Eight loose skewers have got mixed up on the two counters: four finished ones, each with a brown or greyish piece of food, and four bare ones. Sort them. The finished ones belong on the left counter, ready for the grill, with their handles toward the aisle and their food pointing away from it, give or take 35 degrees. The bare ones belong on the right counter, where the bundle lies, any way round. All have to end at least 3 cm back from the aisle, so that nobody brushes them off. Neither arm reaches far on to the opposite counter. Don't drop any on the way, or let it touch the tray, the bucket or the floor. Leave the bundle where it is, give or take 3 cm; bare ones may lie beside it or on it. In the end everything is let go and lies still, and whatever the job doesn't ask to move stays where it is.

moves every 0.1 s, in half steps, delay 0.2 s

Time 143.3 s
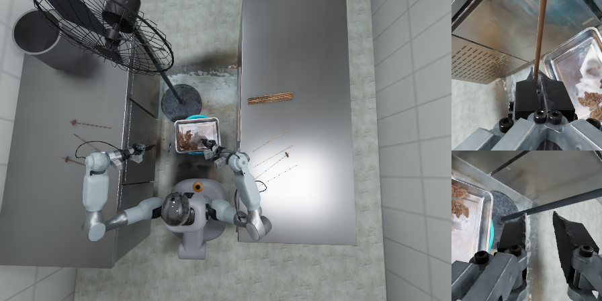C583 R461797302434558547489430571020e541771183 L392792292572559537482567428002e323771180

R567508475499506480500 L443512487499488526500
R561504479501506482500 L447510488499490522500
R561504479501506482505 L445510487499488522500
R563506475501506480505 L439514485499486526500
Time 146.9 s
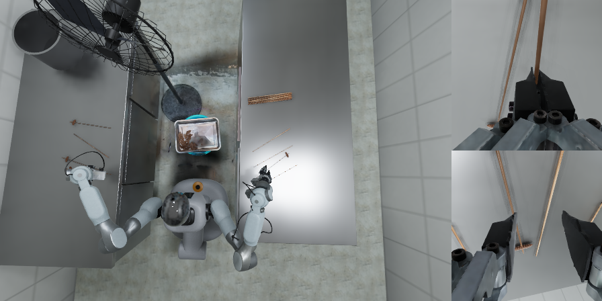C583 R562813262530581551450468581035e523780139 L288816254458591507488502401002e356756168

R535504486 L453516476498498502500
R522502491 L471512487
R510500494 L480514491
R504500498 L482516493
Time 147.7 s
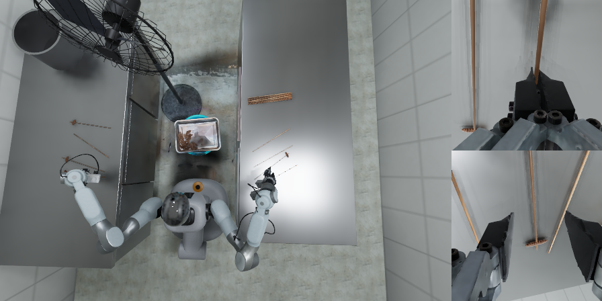C583 R568815259530581550450468581039e526783138 L276823248457590505489501401002e353757168

L498512498
L500516498
L500516500
L500510500
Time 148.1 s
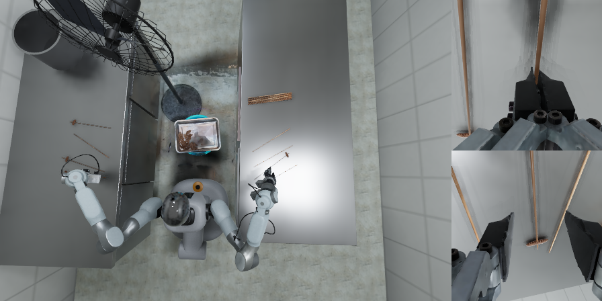C583 R568815259530581550450468581039e526783138 L275825248457590505489500401002e353758168

L500504500
hold
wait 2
R513520519500500498489 L500502500500500500512
R526540537502500498489 L500502500500500500512
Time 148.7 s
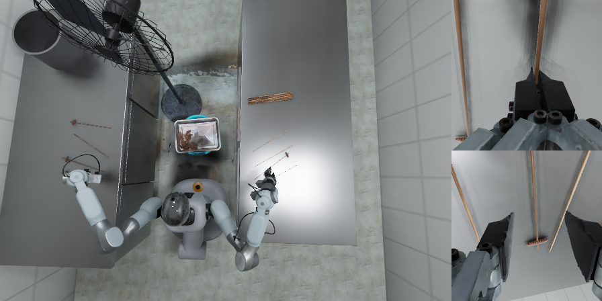C583 R568815259530581550450468581039e527783139 L275826248456590505489500401002e352758167

R511536527500500502492 L500502500500500500509
R509532522498500502487 L502496500498500500505
R519534531500500500489 L504490500
R511538523500500502492 L504472502
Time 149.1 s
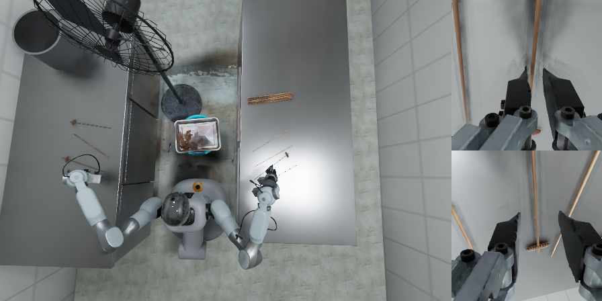C583 R573820265532580551450468581026e531784141 L275826248456590505490500401012e352758168

R500532508 L500458500
R498526502e516518499 L494442500502498504505
R496524502e518520499 L494436500
R498518496498498500482 L494456502
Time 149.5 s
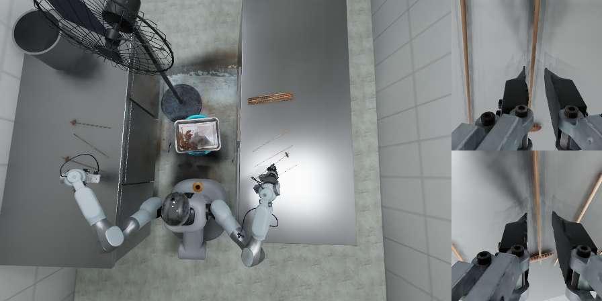C583 R575826268532580551451468581018e535786143 L276821248458591504489499401015e353757169

R500516492496498502482 L494476500
R496512496498500502490 L498488498
R498510496 L498488498
R498496496 L498488498
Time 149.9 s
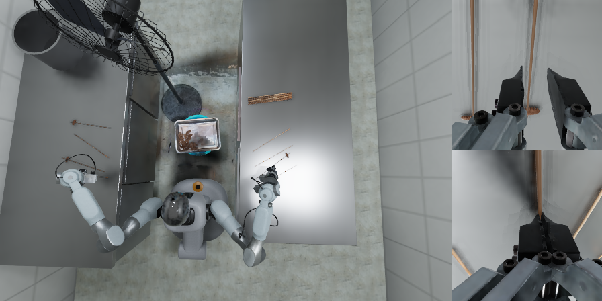C583 R575827267531580552450467580001e536788142 L276817248457590504490500401018e354757170

R498480496 L498488498
R500470498 L498490500
R502468500 L498494500
R500474502
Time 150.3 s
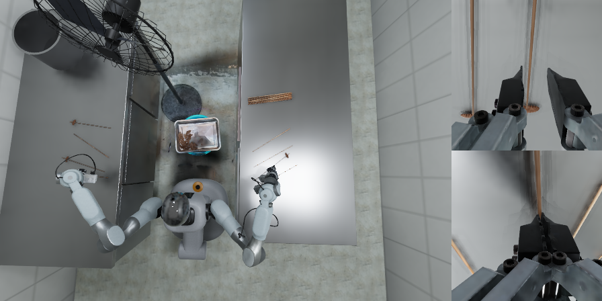C583 R575824267531580551451468581001e535787143 L275816248456590504490500401018e354756170

R500480502
R500484500
R500484500
R498484502
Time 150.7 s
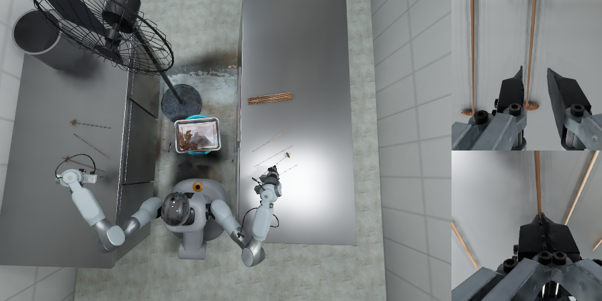C583 R575820267531580551451468581001e534785143 L275816248456590504490500401018e354756170

R498484502
R500488500
R500494500
hold
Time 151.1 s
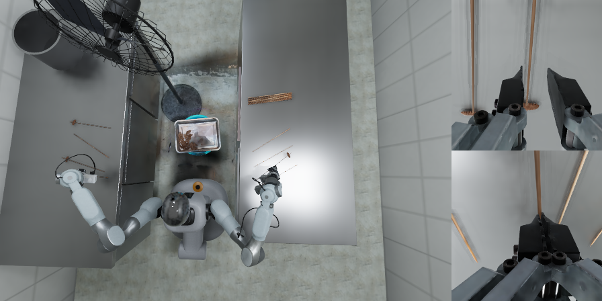C583 R575817267531580551451468581001e534784144 L275816248456590504490500401018e355756170

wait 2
L525492513
L549486526
L560494535502502496500
L563508533502504492500
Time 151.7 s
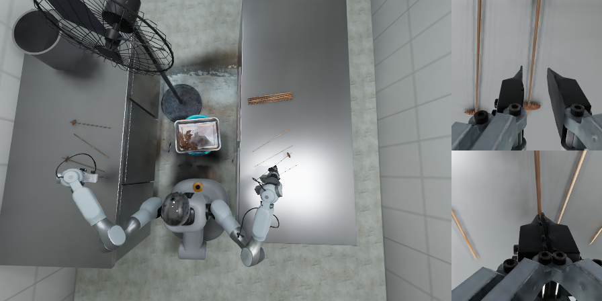C583 R575817267531580551451468581001e533783144 L280814250456590505490500400018e356756171

L563510533502504492500
L541508522
L543510522503504488500
L557514529507506480500
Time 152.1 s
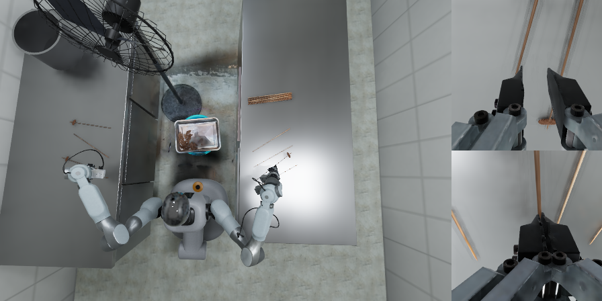C583 R575817267531580551451468581001e533783144 L290814256460591507488503401018e360754172

L562512537509508478500
L537510522507504486500
L535508522507506484500e474510491
L551512528509508478500e466512490
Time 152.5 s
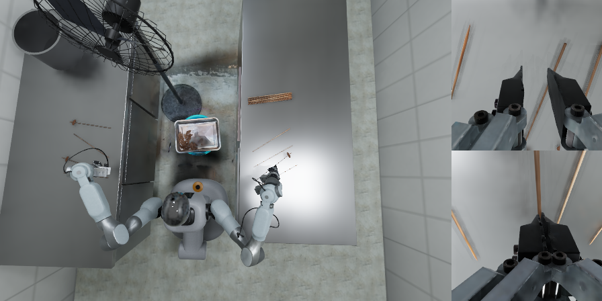C583 R575817267531580551451468581001e533783144 L302816262471595513485509402018e358755172

L551512530509508478500
L531508517507504486500
L523508513505504488500
L529508517505504488500
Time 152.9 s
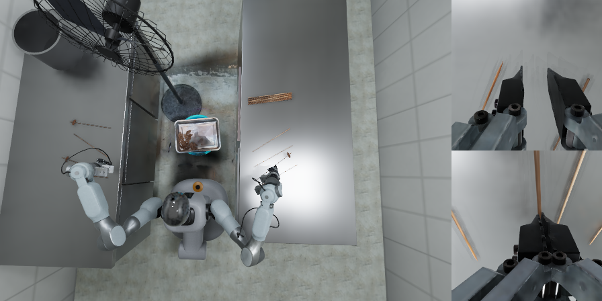C583 R575817267531580551451468581001e533783144 L310818267484597519482516403018e354756171

L527508515505504488500
L523508513504504490500
L520508511504502490500
L518508511502502492500
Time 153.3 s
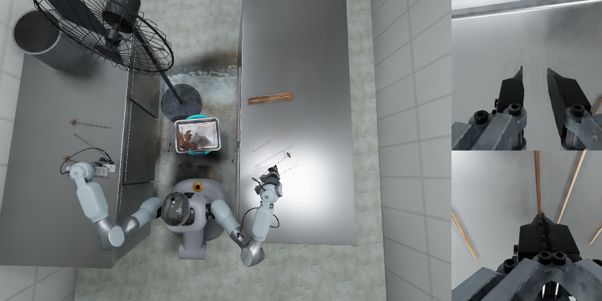C583 R575817267531580551451468581001e533783144 L315818269491597522480520404018e353757171

L516508509502502492500
L516508509502502492500
L516508509502502492500
L514506507502502494500
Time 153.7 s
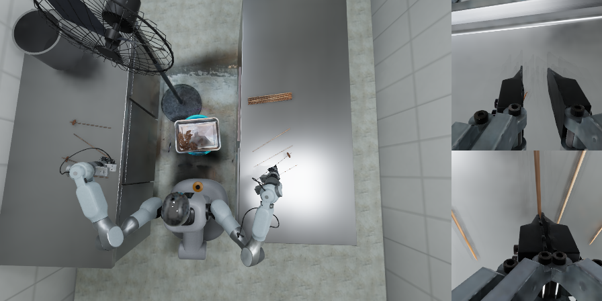C583 R575817267531580551451468581001e533783144 L318819271495597524480523405018e351757171

L508506504
L504504502
L504504502
L504504502
